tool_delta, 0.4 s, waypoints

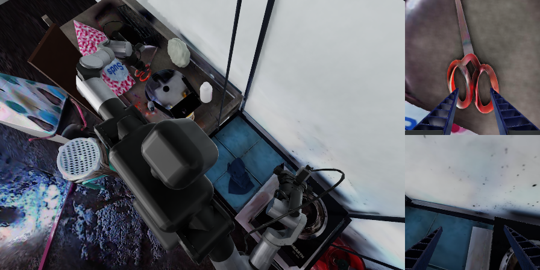R 417 956 133, 45 57 68, 83 1 -56, 103. L -369 1102 762, 17 94 28, 85 0 -52, 55. Camera 1196, 0 95 30, 100 0 0

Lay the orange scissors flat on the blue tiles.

L495498497499499500501
